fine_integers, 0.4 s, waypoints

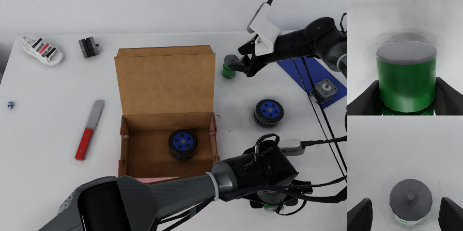R 526 -150 80, 35 62 -70, 87 -50 0, 52. L 176 -195 35, 1 -27 -96, 1 -96 27, 39. Camera 5 1 706, 49 2 -87, 1 -100 -2
52625,-15035,7964,-22434,-12907,-9346,5219,17620,-19545,3547,28716,106,70,3913

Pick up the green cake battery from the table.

52647,-15022,7985,-22433,-12902,-9355,5268,17494,-19342,2459,28812,93,51,5298
